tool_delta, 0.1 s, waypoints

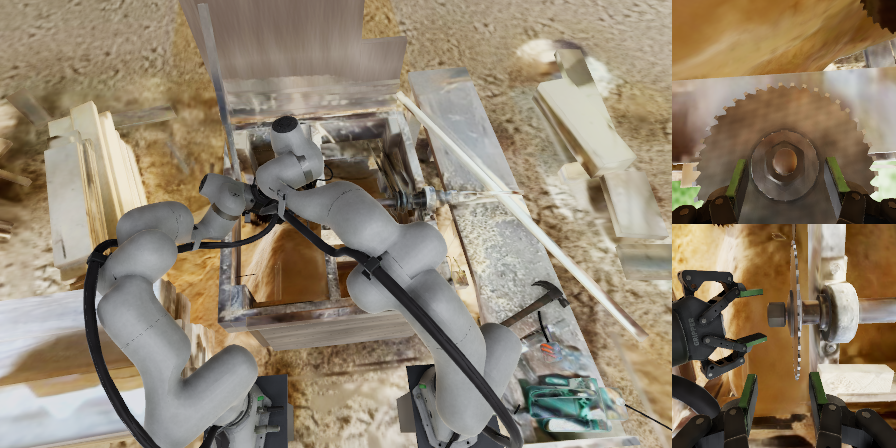R -137 1057 705, 0 100 4, 99 0 11, 50. L -177 1209 731, 75 65 8, -11 0 99, 70. Camera 1230, -1 87 49, 100 1 0

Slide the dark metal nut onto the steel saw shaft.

R500499501500500500501 L492497414500500500500
